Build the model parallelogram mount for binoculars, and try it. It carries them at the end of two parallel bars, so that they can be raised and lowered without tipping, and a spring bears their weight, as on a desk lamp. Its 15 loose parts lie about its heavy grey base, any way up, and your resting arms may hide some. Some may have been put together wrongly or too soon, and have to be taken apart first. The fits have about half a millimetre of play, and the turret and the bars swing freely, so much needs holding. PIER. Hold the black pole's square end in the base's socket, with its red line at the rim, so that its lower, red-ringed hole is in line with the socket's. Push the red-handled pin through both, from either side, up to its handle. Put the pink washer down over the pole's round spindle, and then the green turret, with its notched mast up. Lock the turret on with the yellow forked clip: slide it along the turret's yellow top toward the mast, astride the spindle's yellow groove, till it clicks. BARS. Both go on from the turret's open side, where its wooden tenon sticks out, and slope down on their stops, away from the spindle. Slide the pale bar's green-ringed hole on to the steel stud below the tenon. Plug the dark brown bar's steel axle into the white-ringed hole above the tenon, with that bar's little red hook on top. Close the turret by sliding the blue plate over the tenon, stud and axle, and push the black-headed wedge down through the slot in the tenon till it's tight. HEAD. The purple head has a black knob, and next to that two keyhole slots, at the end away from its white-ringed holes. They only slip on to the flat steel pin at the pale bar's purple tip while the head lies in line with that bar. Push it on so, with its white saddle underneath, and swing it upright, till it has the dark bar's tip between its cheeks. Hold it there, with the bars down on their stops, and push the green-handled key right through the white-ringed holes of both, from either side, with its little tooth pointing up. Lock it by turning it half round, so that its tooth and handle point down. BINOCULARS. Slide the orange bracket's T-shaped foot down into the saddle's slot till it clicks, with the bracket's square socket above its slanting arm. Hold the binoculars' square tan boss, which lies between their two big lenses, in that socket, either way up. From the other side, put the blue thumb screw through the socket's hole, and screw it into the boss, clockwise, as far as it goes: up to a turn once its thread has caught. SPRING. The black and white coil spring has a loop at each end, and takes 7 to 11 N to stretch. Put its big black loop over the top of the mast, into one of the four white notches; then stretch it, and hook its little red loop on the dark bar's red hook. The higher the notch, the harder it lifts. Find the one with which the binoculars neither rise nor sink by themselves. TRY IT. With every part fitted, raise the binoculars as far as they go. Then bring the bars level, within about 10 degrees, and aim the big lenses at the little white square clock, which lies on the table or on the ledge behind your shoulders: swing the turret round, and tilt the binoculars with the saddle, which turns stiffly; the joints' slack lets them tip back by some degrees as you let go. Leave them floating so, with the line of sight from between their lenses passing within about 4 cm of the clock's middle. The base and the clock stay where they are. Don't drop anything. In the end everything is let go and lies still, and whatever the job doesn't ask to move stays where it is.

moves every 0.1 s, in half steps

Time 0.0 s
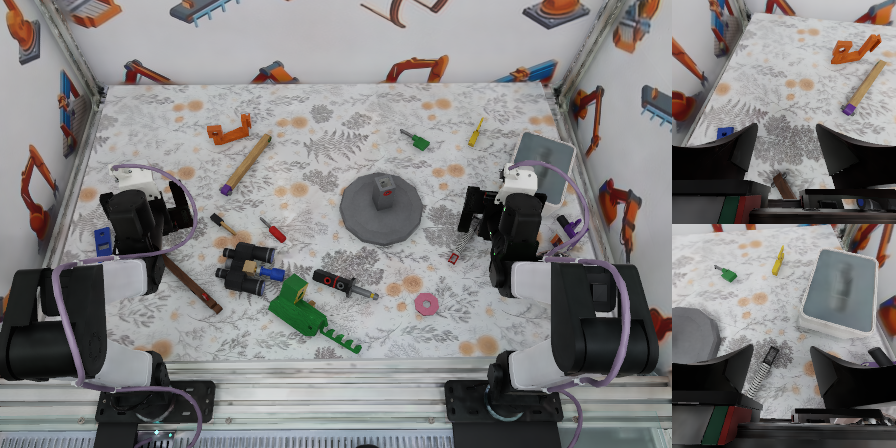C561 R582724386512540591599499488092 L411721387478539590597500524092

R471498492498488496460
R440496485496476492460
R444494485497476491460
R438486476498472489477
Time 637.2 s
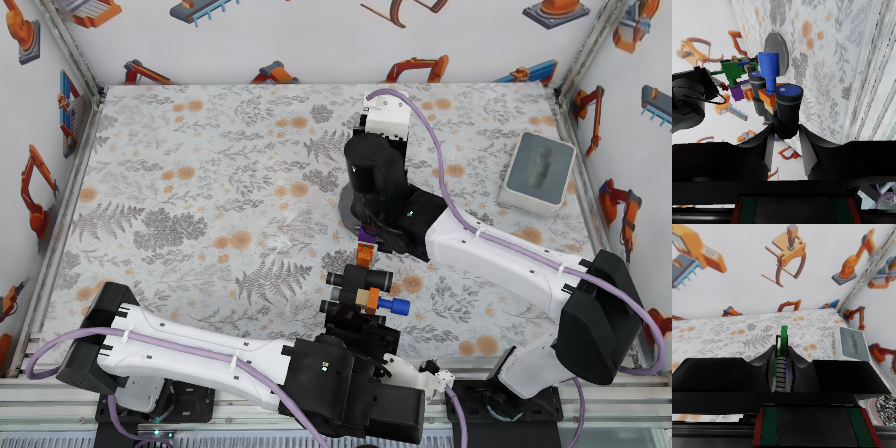C561 R523665389519510598598495482019 L506681313529562573488578439037

R521484515509510509490 L502498494
R521484515509508509490 L502498494
R520484517509510509490 L502498494
R521484515508510510490 L502498494
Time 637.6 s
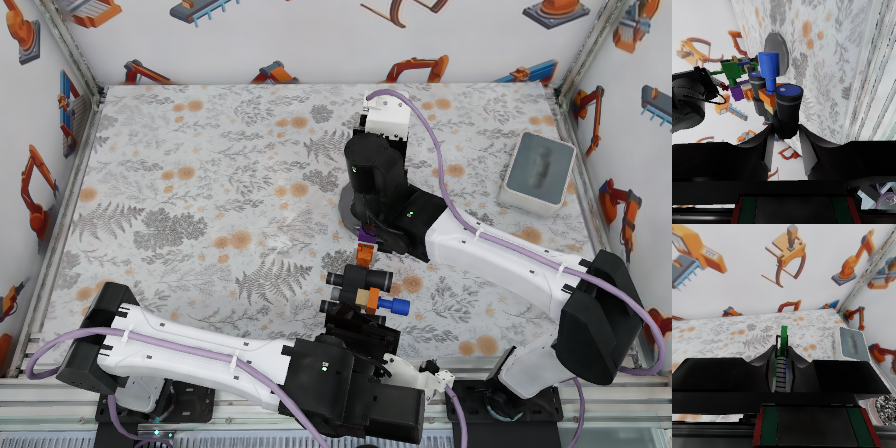C561 R524665389519510598598495481019 L506681313529562573488578439037

R520484517508508510490 L502498494
R521484515508508510490 L502498494
R520484517508508510490 L502498494
R520484517508510510490 L502498494
R520484517508508510490 L502498494
R519488511506510509490 L502498494
R520492507504510508490 L502498494
R520492507504510508490 L502498494
R518494503503510507490 L502498494
R517496500503508507490 L502498494
R515496496503508507490 L502498494
R512498494503506507490 L502498494
R512498494503506507490 L502498494
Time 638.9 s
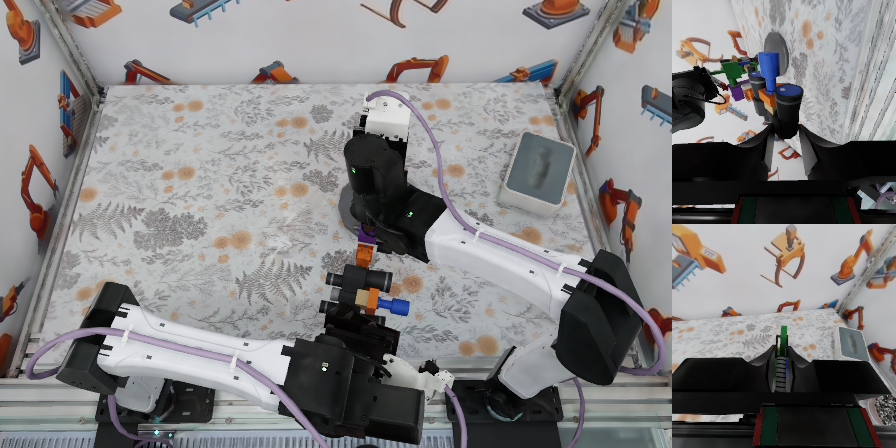C561 R524665388520509598598495481019 L506681313529562573487578439037

R511496495503506507490 L503498495
R512494496503506507490 L503498495
R511494498503506507490 L504498498
R511494498503506507490 L504498498
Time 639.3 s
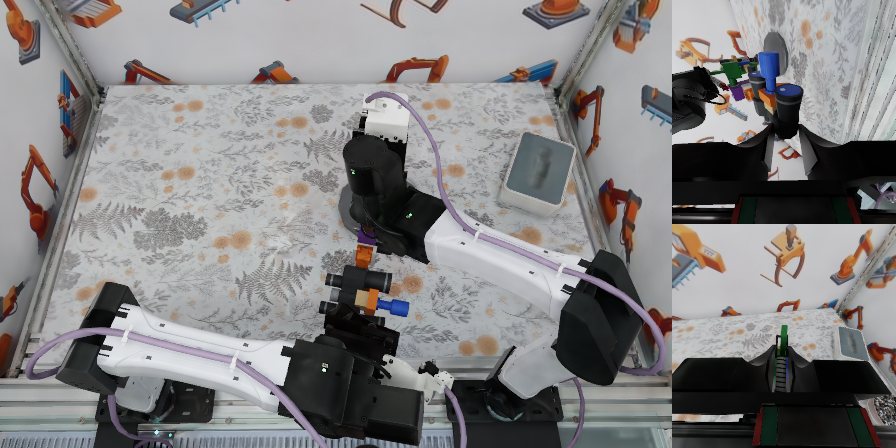C561 R524665388520509598598495480019 L506681312528562573487578439037

R511494498503506507490 L504498498
R511494498503504507490 L505498496
R510494500503504507490 L505498496
R510494500503504507490 L504498498
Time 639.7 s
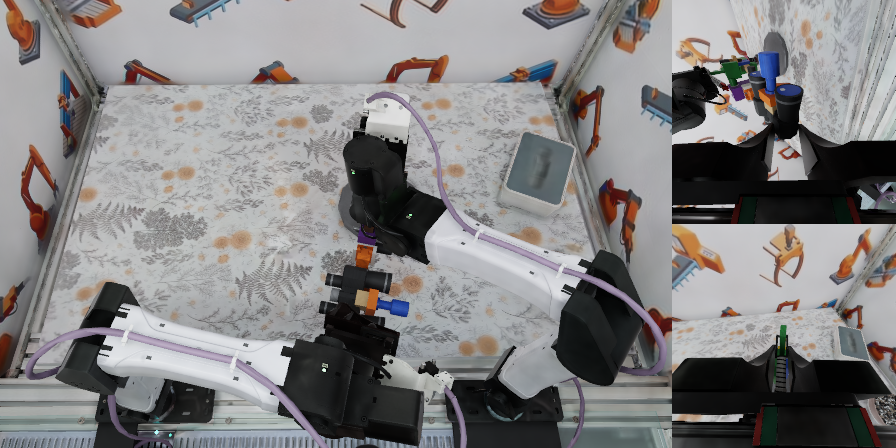C561 R524665388521509597598495480019 L506681312528562573487578439037

R510494500501504506490 L504498498
R508494499501504506490 L504498498
R510494500501504506490 L504498498
R510494500501504506490 L504498498
R508494499501504506490 L505498496
R508494499502504504490 L504498498
R508494499502504504490 L504498498
R507498497502504504490 L505498496
R505500496502504504490 L504498498
R505502493 L504498498
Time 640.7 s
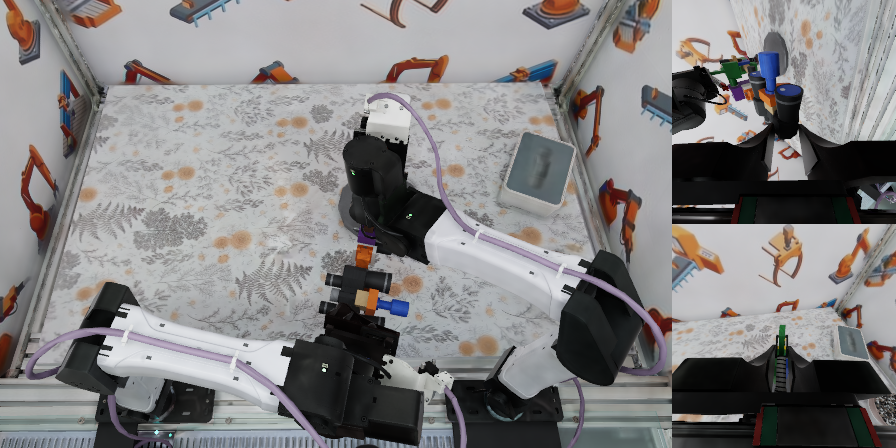C561 R524665388521509597598496479019 L506681312528562573487578439037

R502502490 L504498498
R501502488 L504498498
R499504487 L504498498
R499504492 L504498498
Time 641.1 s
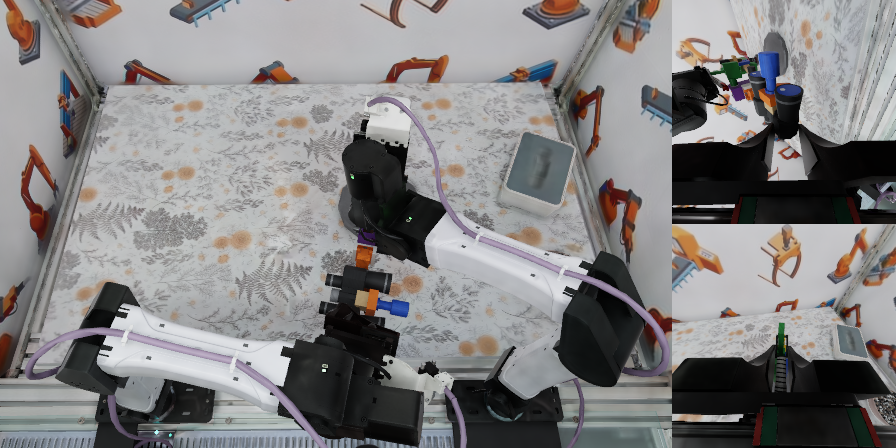C561 R524665386522509597598496478019 L506681312529562573487578439037

R499504494 L504498498
R500502497 L504498498
L504498498
L504498498
L504498498
L504498498
L504498498
L504498498
L504498498
L504498498
L504498498
L504498498
R500504497 L504498498
R499506494 L504498498
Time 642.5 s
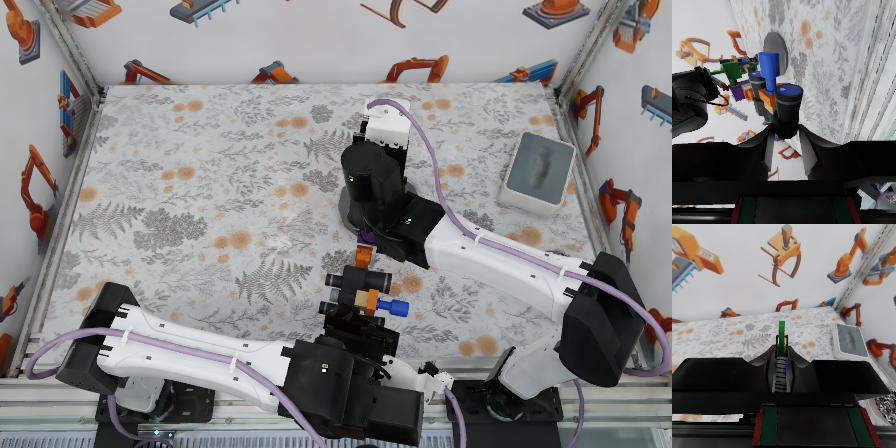C561 R524665386522509597597496478019 L506681312528562573487578439037

R499506494 L504498498
R497508493 L504498498
R496508495 L504498498
R498508496 L504498498
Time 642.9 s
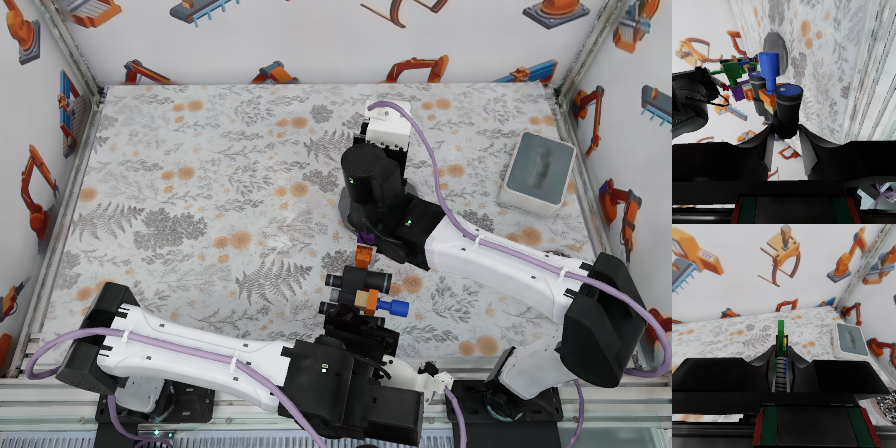C561 R524666385523508597597497478019 L506681312528562573487578438037

R497506498499498502522 L504498498
R497506498499498502522 L504498498
R497506498499498502519 L504498498
R501512496
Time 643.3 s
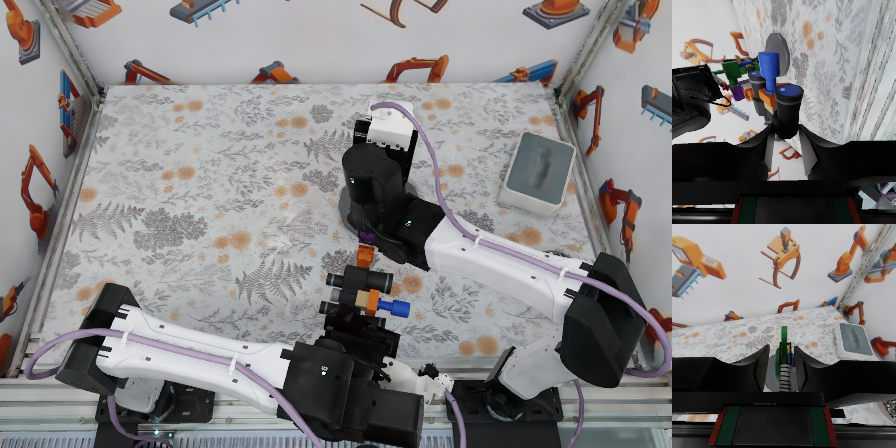C561 R524665386522507597597501478040 L506680312529561574487579440037

R501512496495498494500
R501512496495498494500
R501512496495498494500
R501512496496498495500
R500510497
R501478474494502491500
R500446451491504489500
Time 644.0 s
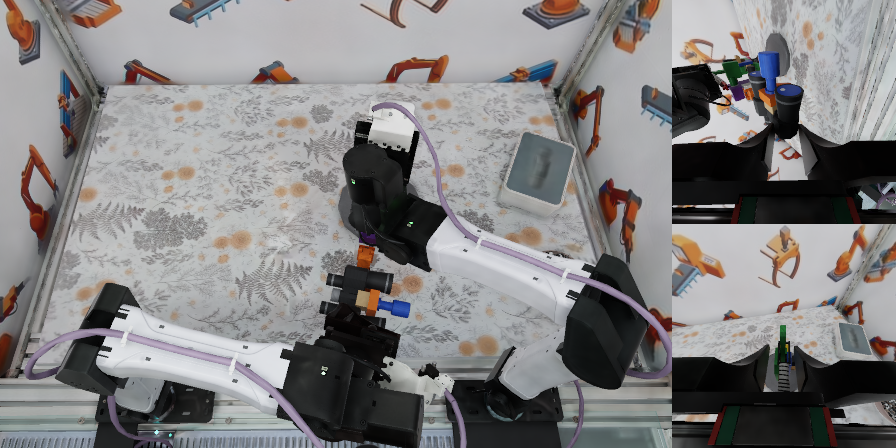C561 R524665384523509597597497477040 L506680312529561574487579440037

R501432447492504490500
R500420451
R502408465509504511500 L501506498
R495396472515504520500 L501506498
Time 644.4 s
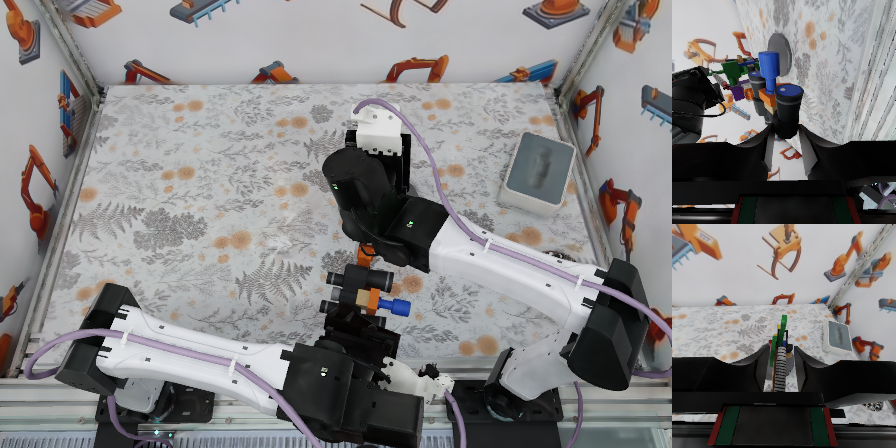C561 R522662377522514596597486480040 L506680312529560575487580441037

R494404481518502523500 L501506498
R498418489517504521500 L501506498
R505432493515504520500 L501506498
R505436496513504519500 L501506498
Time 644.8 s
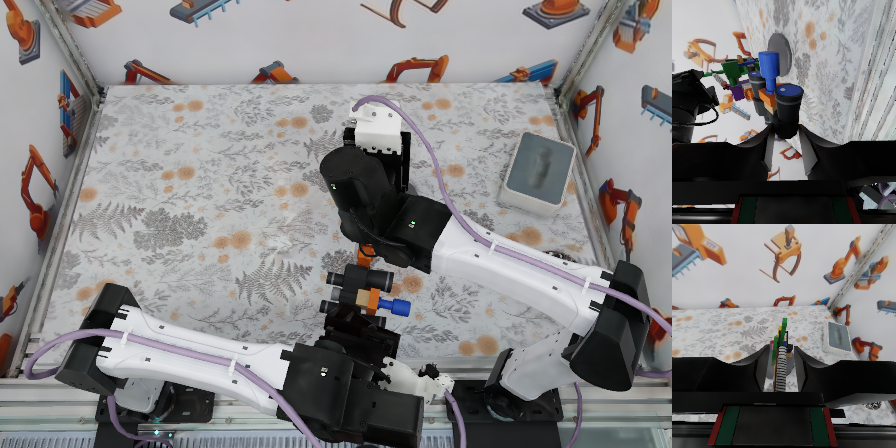C561 R522659376522513597597487480040 L506680312529560575487580441037

R502434497515504520500 L501506498
R502434497515504520500 L501506498
R502440497515504520500 L501506498
R501456498511502515500 L501506498
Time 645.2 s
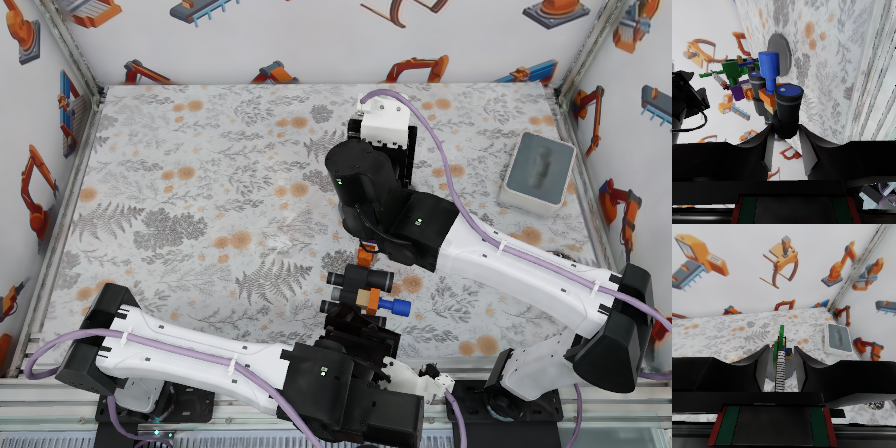C561 R522653376522510597597494478040 L506680312530560574487580441037

R497476500508502510500 L498506499
R493492503 L500504500
R493500503
R495504504
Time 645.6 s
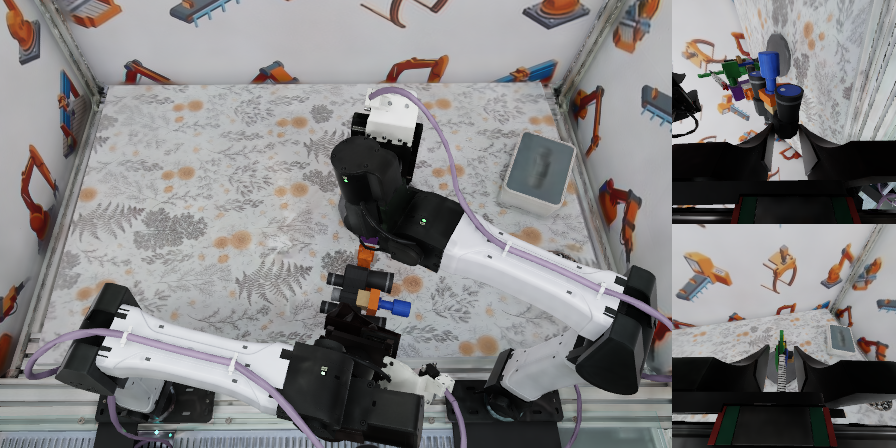C561 R522650375523508597597499477040 L506680312530561574487579440037

R496506502
R496506502
R496506502
R496506502
R496506502
R496508502
R496508502
R496506502
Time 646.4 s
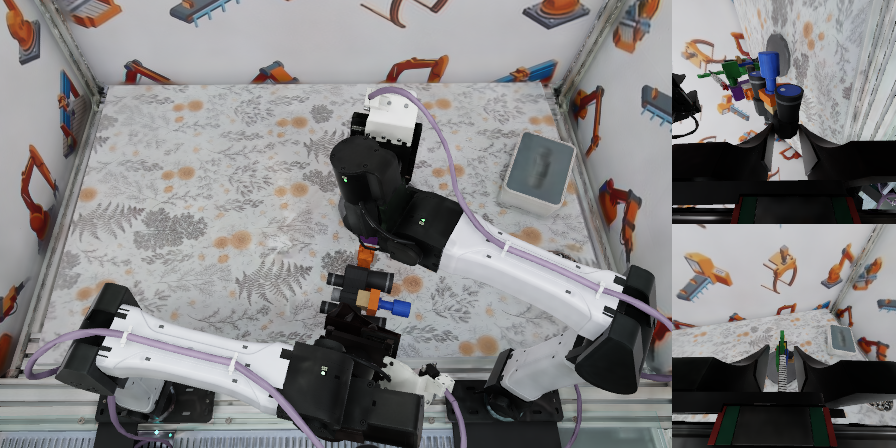C561 R522650376523508597597499477040 L506680312529561574487579440037

R497504500
hold
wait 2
L500502500500500500514
L500502500500500500509
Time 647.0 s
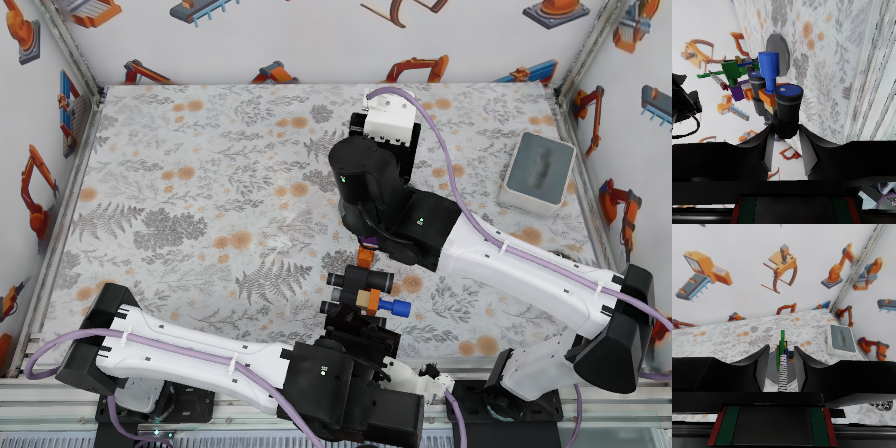C561 R522650376523508597597498477040 L506680312530562573487578439042

L500500500500500500520
L498494506506498499511
L498494506506498499508
L497494508506498499500
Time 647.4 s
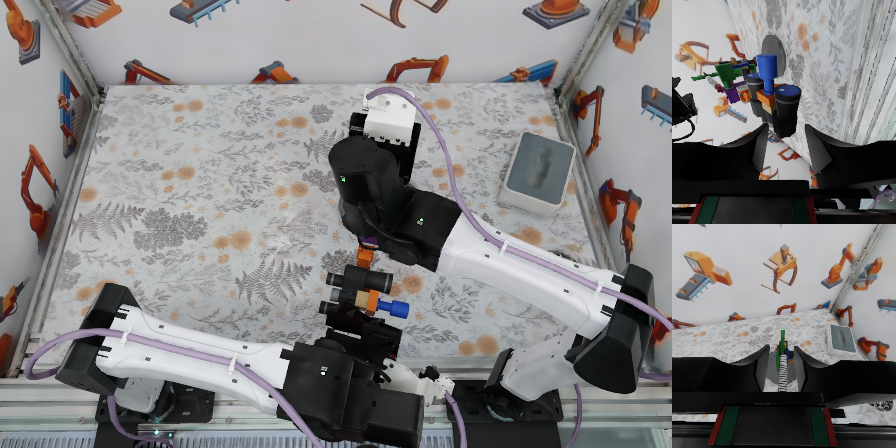C561 R522650376523508597597498477040 L506681311530563571486577438057

L498494506506498499500
L498494506506498499500
L498494506506498499500
L498494506
L499496504
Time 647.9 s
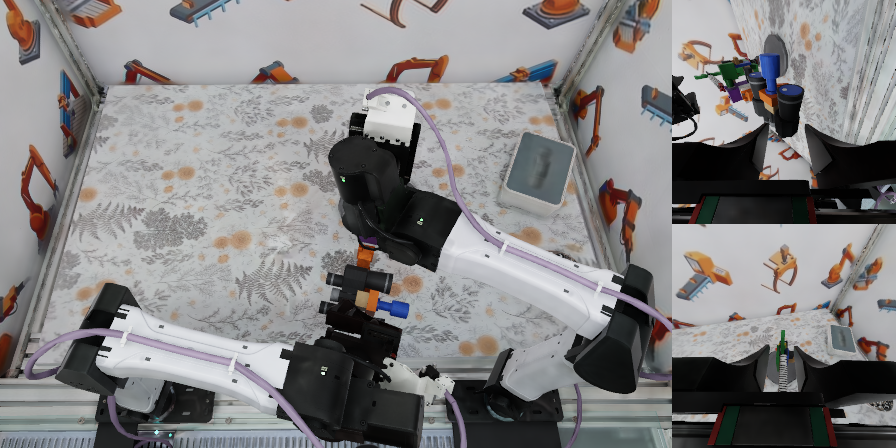C561 R522650376523508597597498477040 L506681312530562573487578439057

hold
hold
hold
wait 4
R524500490496486499500 L503506502499502502500
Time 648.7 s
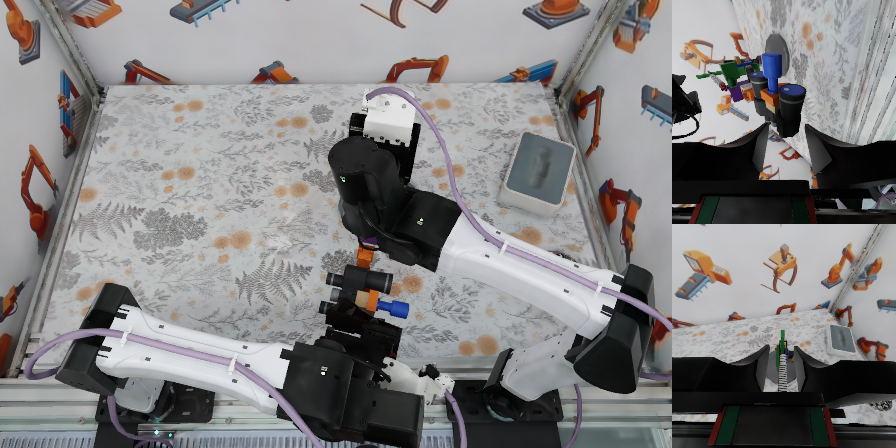C561 R522651376522509597598498478040 L506680312530561573487579440057

R548500480490472500500 L505510506499502504500
R575502472486462500500 L506514509500504507500
R594502470486458500500 L508516510499504509500
R588514476482452497500 L507522515499502512500
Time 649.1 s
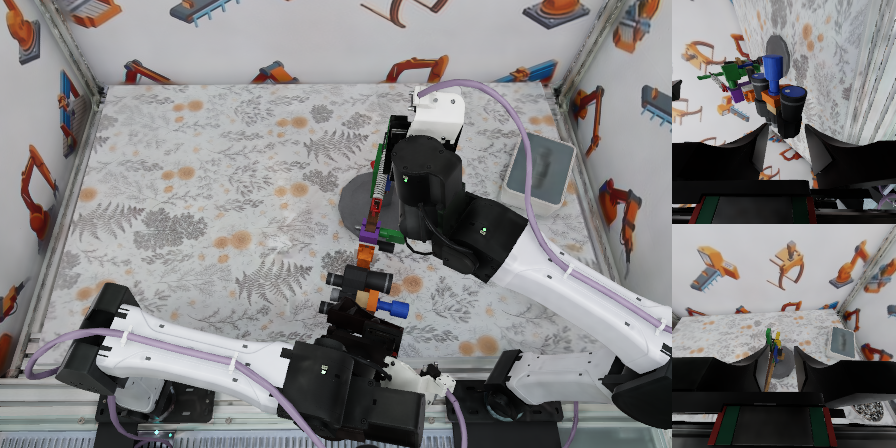C561 R534647372507513599600500493040 L507680312530561573487579440057

R571534479479446492500 L504526515499502512500
R534542487482456490500 L503524509499502512500
R519548487482456490500 L502520504499504509500
R515546489483456493500 L502520501499504509500
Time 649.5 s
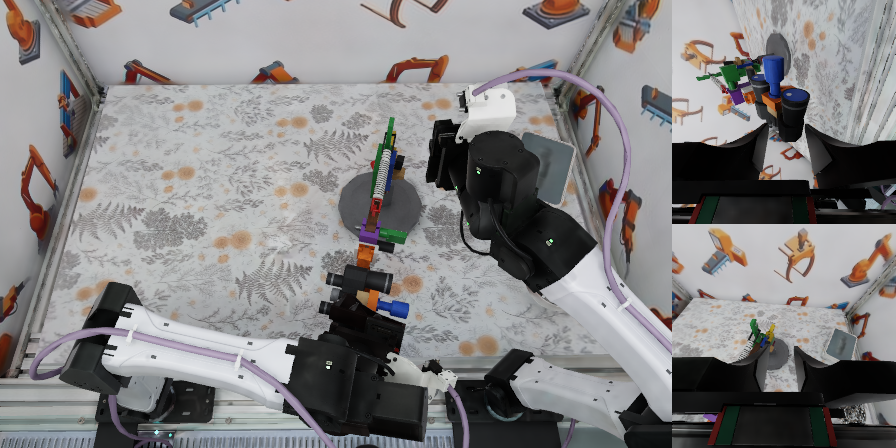C561 R544650371489521597599498511040 L507681314529561574486579440057

R530542492485462494500 L502520501499504509500
R519526487491468499500 L500520503499502509500
R503520485493468500500 L500520503499502509500
R502522490493472500500 L499518502497502508500
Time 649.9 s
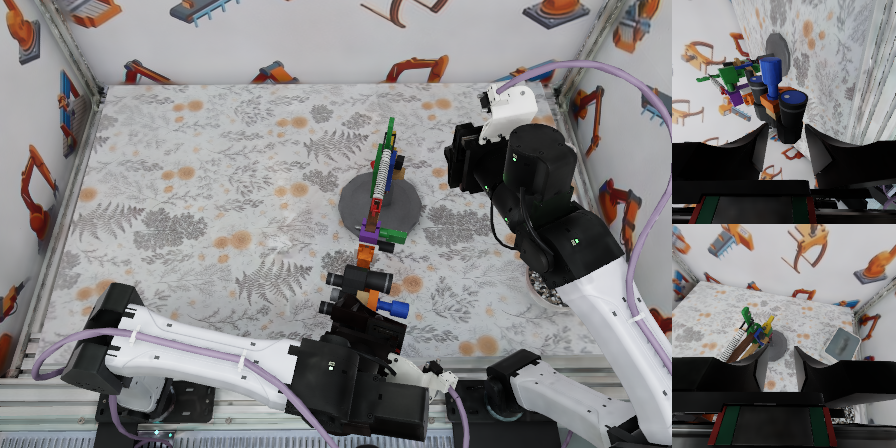C561 R549653370478527594597499523040 L507682314528561574484579441057

R511522495496476499500 L500514500497502505500
R509516494497480500500 L500508497
R507512493499480502500 L501504498
R507512493499482502500
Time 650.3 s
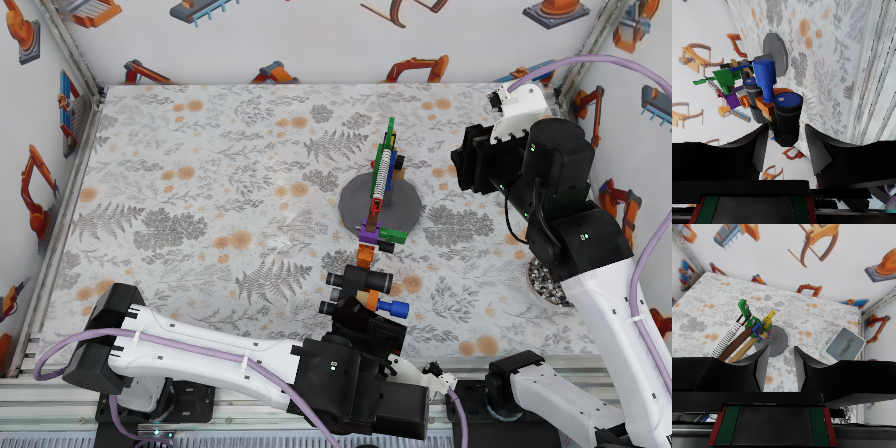C561 R552655371471531591595500530040 L507683314527563573482578440057

R512510494500484500500
R507510493500484500500
R503506492502488501500
R499504494502490501500
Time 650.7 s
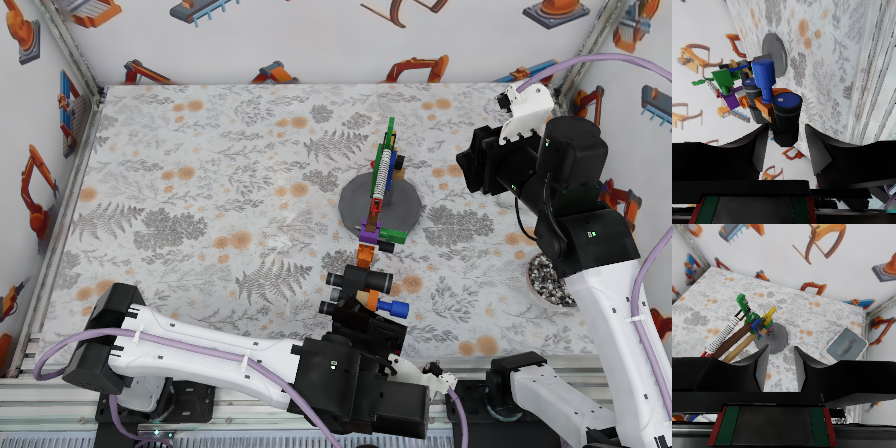C561 R553656370466533588593501536040 L507683314527563573482578440057

R498502496504494501500
hold
R504502498
R506500499
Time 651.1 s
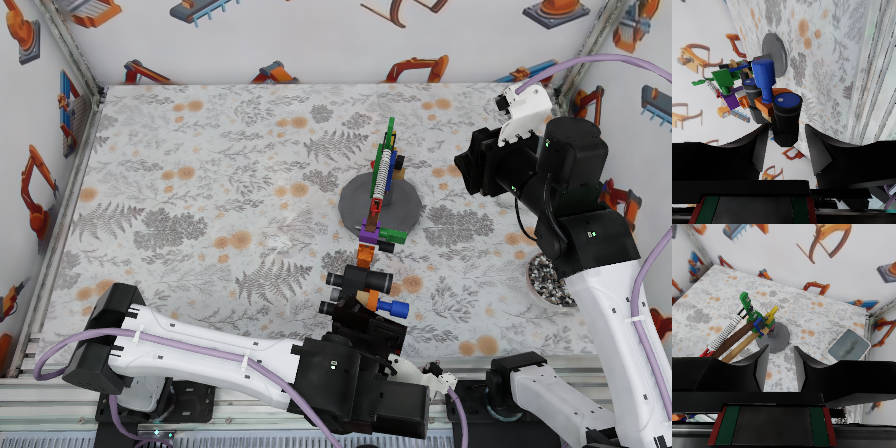C561 R553657370464533587593501538040 L507683314527563573482578440057

R504500501
R503494502
R500492503
R499488504
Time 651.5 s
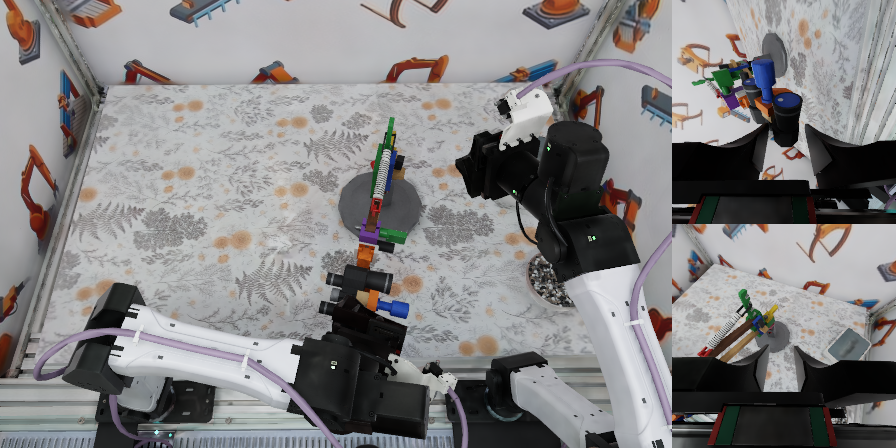C561 R554657369464532588593501538040 L507683314527563573482578440057

R499490504
R500494503
hold
hold
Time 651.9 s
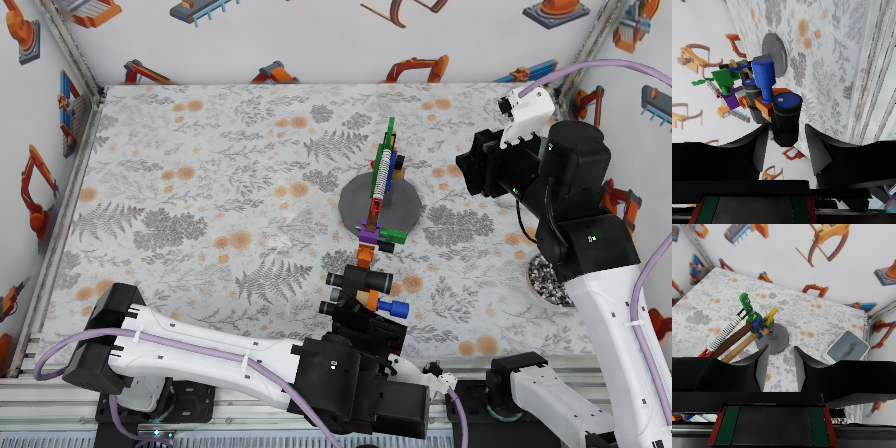C561 R553656370464531588593500538040 L507683314527563573482578440057

hold
hold
L498498499500500500460
L498498499500500500460
